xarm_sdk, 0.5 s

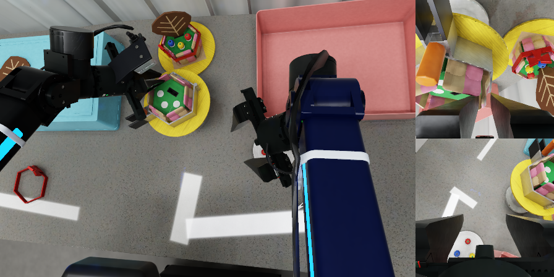R 382 -157 179, -8 61 -79, 90 39 20, 60. L 522 24 159, 28 -55 -79, 89 46 0, 14. Camera 322 -210 726, 13 21 -97, 3 -98 -21
right.set_servo_cartesian([381.6, -157.0, 179.1, 165.7, -35.2, 121.6])
right.set_gripper_position(607)
left.set_servo_cartesian([522.2, 24.1, 159.1, 179.9, 37.9, 117.4])
left.set_gripper_position(146)

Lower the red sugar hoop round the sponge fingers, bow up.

right.set_servo_cartesian([381.9, -156.8, 179.4, 165.8, -35.3, 121.5])
right.set_gripper_position(613)
left.set_servo_cartesian([509.6, 48.8, 190.0, 183.3, 34.9, 129.2])
left.set_gripper_position(141)
